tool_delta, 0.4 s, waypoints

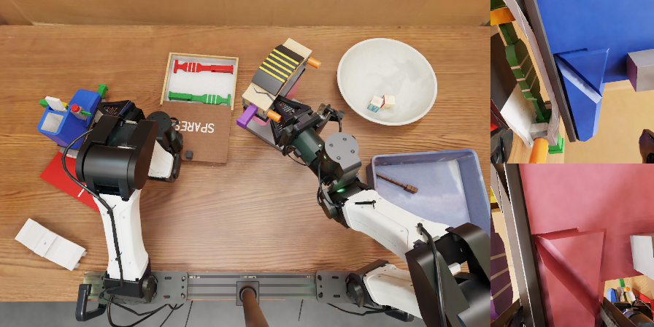R 68 593 314, -59 5 80, -12 98 -16, 45. L -339 721 347, -92 3 38, 4 -98 18, 78. Camera 816, 1 95 30, 100 -1 0

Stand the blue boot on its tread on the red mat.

R503528501495500502455 L500500500500500500501
